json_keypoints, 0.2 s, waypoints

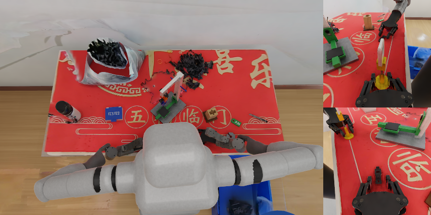R 215 -157 15, 36 79 -50, 92 -40 2, 38. L 188 73 25, 25 -91 -34, -96 -27 1, 31. Camera 0 44 1200, 32 -1 -95, -5 -100 0
{"right": {"points": [172.0, -251.5, 74.8, 188.0, -144.9, 14.6, 241.5, -168.2, 15.7]}, "left": {"points": [158.1, 182.3, 65.2, 163.2, 66.4, 25.1, 212.7, 80.2, 24.5]}}

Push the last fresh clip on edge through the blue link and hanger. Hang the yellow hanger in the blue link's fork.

{"right": {"points": [172.5, -251.8, 74.7, 205.6, -152.6, 15.0, 223.9, -160.5, 15.3]}, "left": {"points": [157.7, 182.0, 65.9, 177.7, 70.2, 25.9, 197.0, 75.5, 25.6]}}
